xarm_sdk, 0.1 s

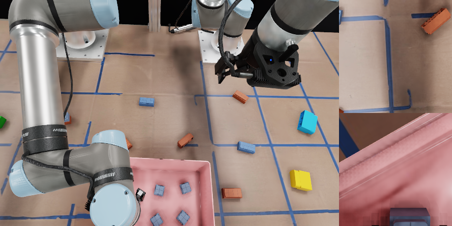R 789 -58 23, 0 -1 -100, -85 53 0, 50. L 487 230 315, -15 -6 -99, -4 -100 6, 88. Camera 812 19 714, -49 6 -87, 2 100 6
right.set_servo_cartesian([788.7, -58.3, 23.1, -179.8, -0.2, -122.2])
right.set_gripper_position(484)
left.set_servo_cartesian([487.5, 229.6, 314.6, 176.4, 8.4, -2.9])
left.set_gripper_position(849)

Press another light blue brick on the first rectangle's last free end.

right.set_servo_cartesian([788.7, -58.3, 19.2, -179.8, -0.2, -122.2])
right.set_gripper_position(488)
left.set_servo_cartesian([487.5, 229.6, 314.7, 176.4, 8.4, -2.9])
left.set_gripper_position(850)
